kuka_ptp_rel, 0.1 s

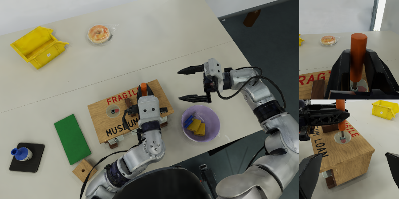R joints -34 -74 22 16 64 0 69, 314 -177 184, 35 91 -24, 93 -36 0, 82. L joints -46 3 -49 -20 -39 35 70, 337 -65 193, 98 -18 -1, -18 -98 0, 15. Camera 82 8 688, 40 -14 -91, -34 -94 0

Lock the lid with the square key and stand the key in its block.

R: GRIP(82.1)
L: PTP_REL {A1 0.00, A2 -0.06, A3 -0.02, A4 -0.14, A5 -0.01, A6 0.10, A7 0.14}
L: GRIP(0.0)
